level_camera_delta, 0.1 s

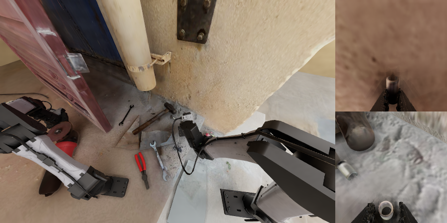R 72 533 291, -16 52 84, 98 -1 20, 25. L -701 539 298, -8 99 11, 82 0 57, 10. Camera 849, -4 81 58, 100 5 0

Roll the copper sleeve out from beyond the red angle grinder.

R503463485495492495501 L488486505505472492496
